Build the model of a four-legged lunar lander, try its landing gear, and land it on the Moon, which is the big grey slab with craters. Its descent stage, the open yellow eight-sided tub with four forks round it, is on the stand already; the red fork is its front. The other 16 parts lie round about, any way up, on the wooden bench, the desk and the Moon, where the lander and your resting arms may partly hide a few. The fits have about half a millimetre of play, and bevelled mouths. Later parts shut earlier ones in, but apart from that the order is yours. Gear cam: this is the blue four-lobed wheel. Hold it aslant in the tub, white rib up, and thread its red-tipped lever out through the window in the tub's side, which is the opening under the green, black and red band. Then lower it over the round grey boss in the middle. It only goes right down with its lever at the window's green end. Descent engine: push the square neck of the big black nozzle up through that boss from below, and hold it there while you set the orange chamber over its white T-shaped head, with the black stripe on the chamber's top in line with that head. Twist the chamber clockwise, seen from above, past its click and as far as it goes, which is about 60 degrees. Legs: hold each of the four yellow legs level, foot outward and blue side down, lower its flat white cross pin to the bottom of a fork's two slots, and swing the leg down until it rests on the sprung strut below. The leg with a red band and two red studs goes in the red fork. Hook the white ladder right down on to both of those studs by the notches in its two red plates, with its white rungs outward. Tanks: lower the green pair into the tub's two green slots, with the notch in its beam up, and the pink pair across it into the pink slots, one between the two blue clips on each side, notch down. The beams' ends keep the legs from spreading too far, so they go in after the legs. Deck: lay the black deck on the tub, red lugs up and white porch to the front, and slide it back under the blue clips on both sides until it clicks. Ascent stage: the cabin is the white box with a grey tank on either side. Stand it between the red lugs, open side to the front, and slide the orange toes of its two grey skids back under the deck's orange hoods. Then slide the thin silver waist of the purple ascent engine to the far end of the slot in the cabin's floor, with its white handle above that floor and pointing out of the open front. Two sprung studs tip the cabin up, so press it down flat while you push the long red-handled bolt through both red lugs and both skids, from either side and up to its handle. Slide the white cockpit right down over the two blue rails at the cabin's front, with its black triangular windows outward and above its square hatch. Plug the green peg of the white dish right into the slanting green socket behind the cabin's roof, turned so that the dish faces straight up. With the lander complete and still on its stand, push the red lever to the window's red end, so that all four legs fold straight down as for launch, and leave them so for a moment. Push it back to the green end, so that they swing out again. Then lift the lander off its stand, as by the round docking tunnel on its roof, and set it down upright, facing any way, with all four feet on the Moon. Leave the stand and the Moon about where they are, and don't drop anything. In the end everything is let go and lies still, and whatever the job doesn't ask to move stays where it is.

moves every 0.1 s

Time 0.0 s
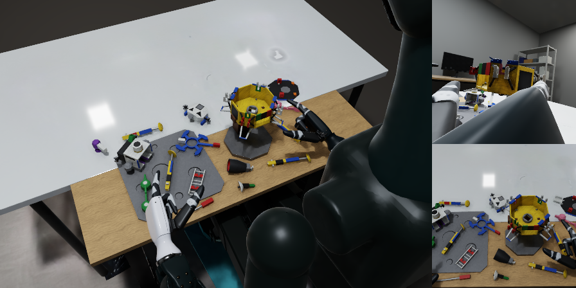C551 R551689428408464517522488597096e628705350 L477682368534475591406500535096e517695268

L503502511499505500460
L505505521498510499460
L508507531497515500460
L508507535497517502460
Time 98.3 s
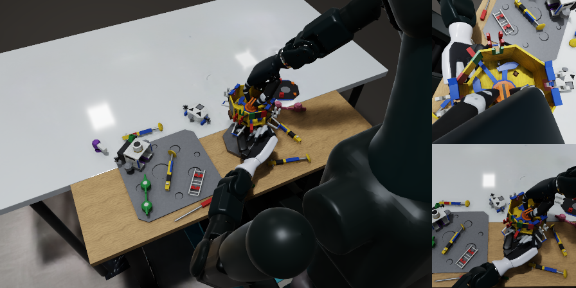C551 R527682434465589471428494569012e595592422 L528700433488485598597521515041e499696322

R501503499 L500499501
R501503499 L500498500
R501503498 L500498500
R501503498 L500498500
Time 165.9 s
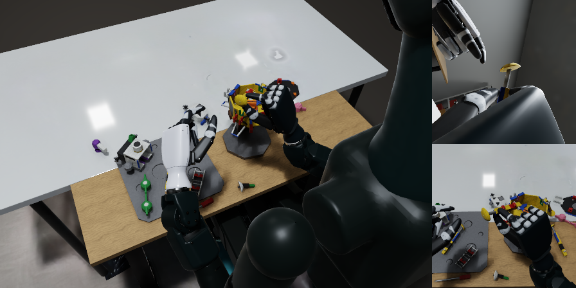C551 R517646400410457497543410509012e609701374 L496647390560470574421458546022e510701298

R490526503514506487494e507498508 L498500499
R489527502513505487494
R487529501514505487494
R487530502515505487494
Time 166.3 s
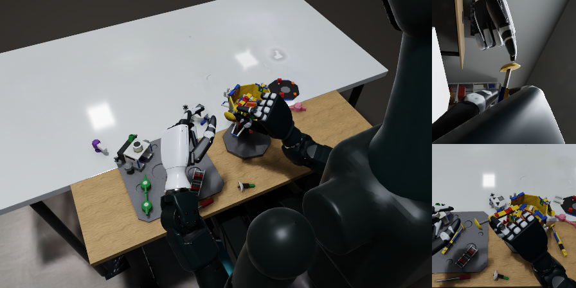C551 R513655400404471498529405491012e611700377 L495647390559470575421458546022e510701298

R485530501514505488494
R484529500512504489494e495499501
R487521499508503492494e493501496
R491518500504502496494
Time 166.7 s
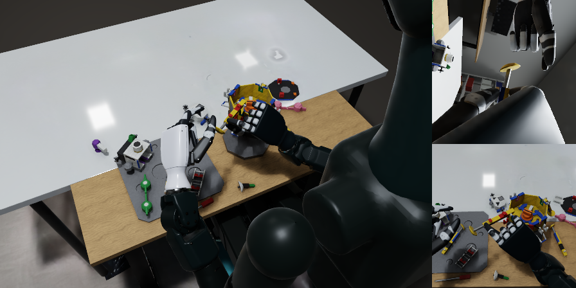C551 R507667400401486501513405472012e611699378 L495647390559469575421458545022e510701298

R494517498503501497494 Le495499495
R495517500502501497494 Le494499495
R496514500502501498494
R497511499
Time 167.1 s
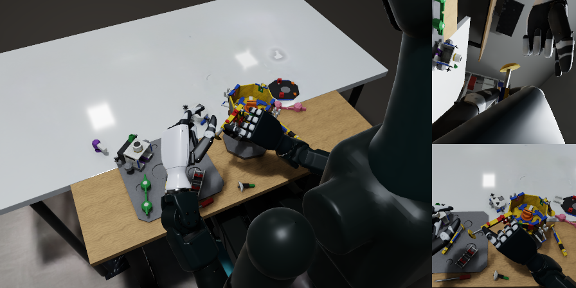C551 R506672401401489502509405469012e610700377 L495647390559469574421458545023e509701297

R498509499e496503491
R499508500500500499494e496503490
R500510500
R500510498
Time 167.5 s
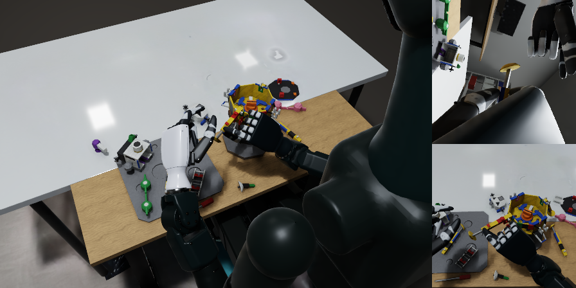C551 R506674401401490502509406468012e609700375 L496647390559469574421458545023e509701297

R500510500
R500506500
R499503500
hold
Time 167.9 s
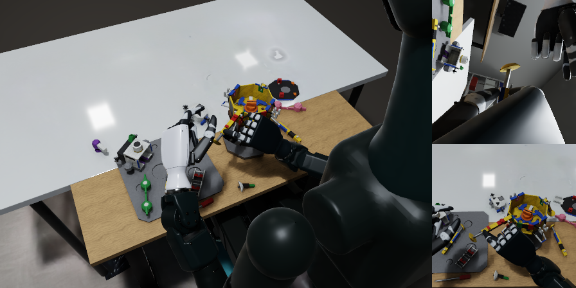C551 R506676401400490502509405469012e609700375 L495647390559469574421458545023e508701297

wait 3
R501502501499499498494
R502504502498499496494
R502505503497500495494
R503506504497500495494
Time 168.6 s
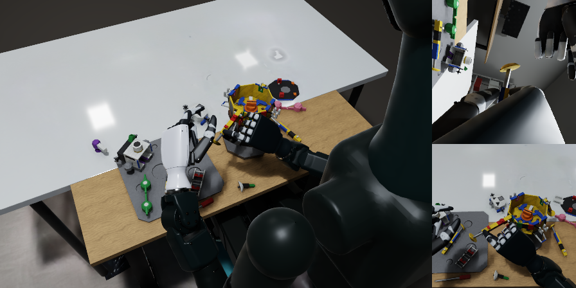C551 R506678401400495502504404471012e610700375 L495647390559469574421458545023e508701297

R502505502498499497494
R502502501
R501501501
hold
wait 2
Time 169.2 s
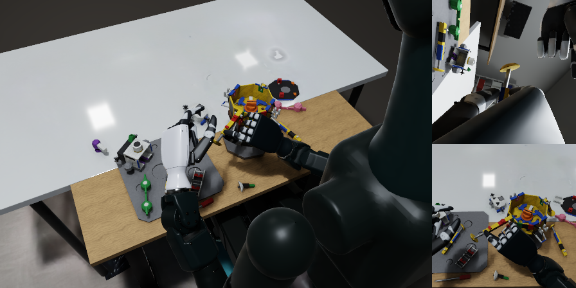C551 R506678402400497501503404472012e611700376 L495647390559469574421458545023e508701297

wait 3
R499503499
R498505498499501500494
R498505499
R499505499
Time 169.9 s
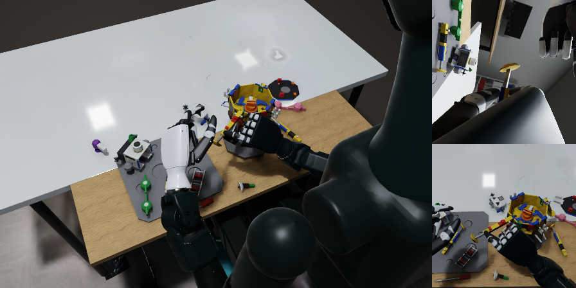C551 R506680402400497502503404473012e611700375 L495647390559469574421458545023e508701297

R500507500
R500507500
R500507500
R499507500
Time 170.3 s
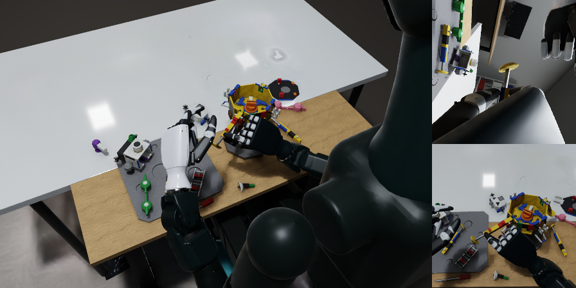C551 R506681401400497501503404473012e610701375 L495647390559469574421458545023e508701297

R500508500
R500508500
R500505500
R499504501
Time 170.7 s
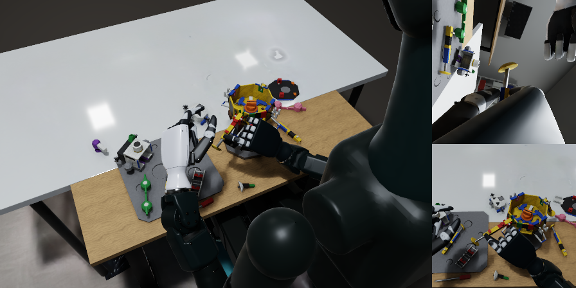C551 R506683401400496501503404473012e610701374 L495647390559469574421458545023e508701297

R499503500e497502494
R499503500e497502494
hold
hold
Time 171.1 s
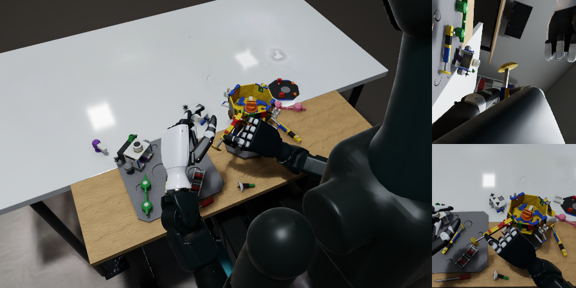C551 R506683401400496502503404473011e609701373 L495647390559469574421458545023e508701297

hold
hold
hold
R500500500
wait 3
R500500500500500500524
R500500500500500500524
R500500500500500500513
R500498499500500501505
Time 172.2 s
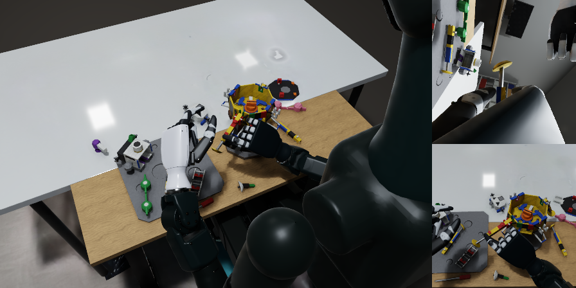C551 R506684402400497503502404473022e609701373 L495647390559469574421458545023e508701297

R500498499502499500500
R500499499504499499500
R500502500507499497500
R500505500509499495500
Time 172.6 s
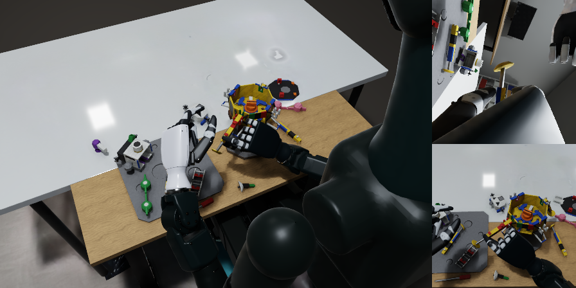C551 R506685401400500502500405468022e610701374 L495647390559469574421458545023e508701297

R501506502510500494500
R502506504511500494500
R503508504512500493500
R502508504513500492500
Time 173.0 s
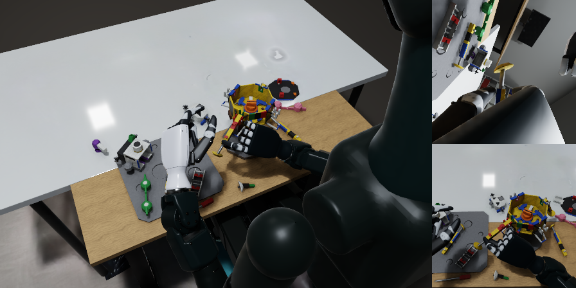C551 R506689402400509503491411455022e612700378 L495647390559469574421458545023e508701297

R502504503508500495500
R502503503507499496500
R502505503509499495500
R502505504509500495500
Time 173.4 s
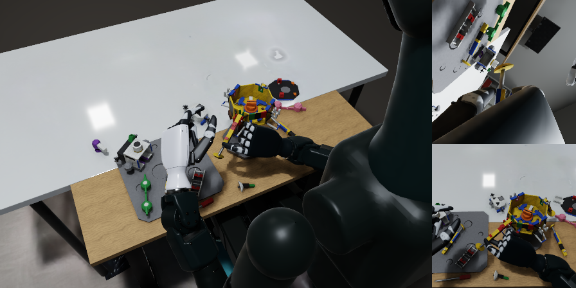C551 R506691403401516504485417446022e614698381 L495647390559469574421458545023e508701297

R503505504509500495500
R503505503509500495500
R502505504509500495500
R502502503506500497500
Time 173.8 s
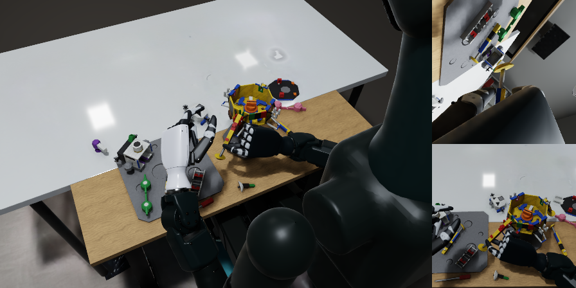C551 R507693404403521506479425437022e616697384 L495647390559469574421458545023e508701297

R501500502
hold
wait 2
R500501501503499498500
R501503502505499496500
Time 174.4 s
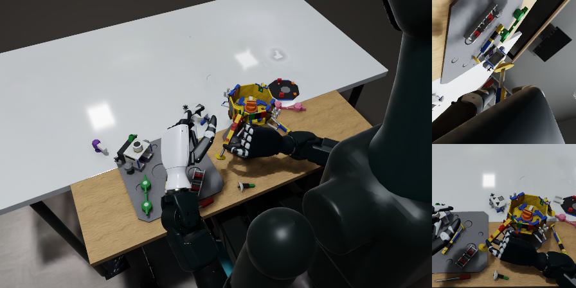C551 R507694404403524506478428435022e617696385 L495647390559469574421458545023e508701297

R503505505509500494500
R504507506513500493500
R505507508514500492500
R505506509514500491500
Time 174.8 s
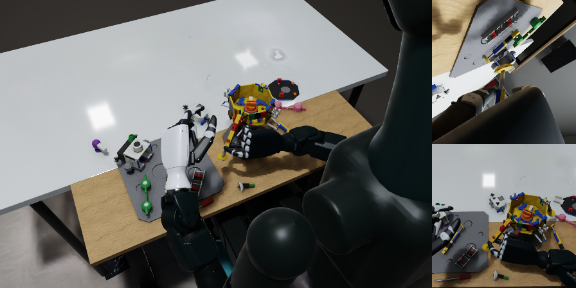C551 R508697406406532511471442424022e619694390 L495647390559469574421458545023e508701297

R505504509513500492500
R505503508511500494500e509486521
R504503507509500495500e508485520
R505501509510500495500
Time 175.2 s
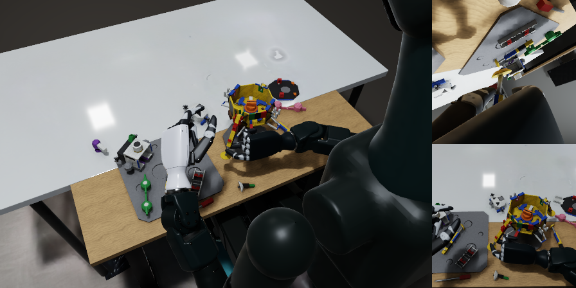C551 R510700407410540516466456417022e622690396 L495647390559469574421458545023e508701297

R505498510510500496500
R504501508510500495500
R503501505506500496500e504487516
R501499502e503489513
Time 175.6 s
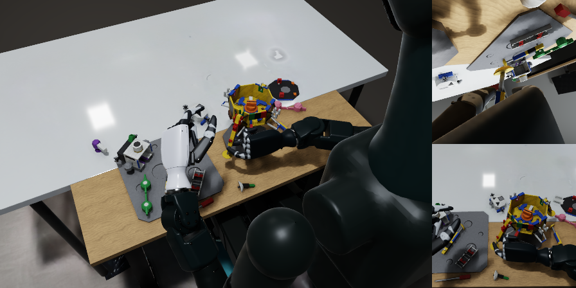C551 R511701409412544520464467413022e623686400 L495647390559469574421458545023e508701297

R501496503
R500495504
R500497501
R500498500
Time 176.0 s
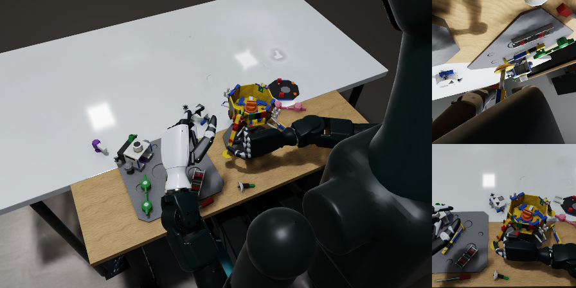C551 R511700410412543520464468413022e624685402 L495647390559469574421458545023e508701297

hold
hold
R503499500499500500507
R505498499499500501507
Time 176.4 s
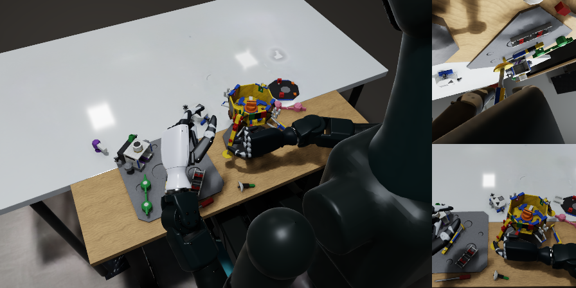C551 R512700410412543520464467413024e624685402 L495647390559469574421458545023e508701297

R509496498500500500505
R512493496e514492506
R513494497e515491507
R512498499
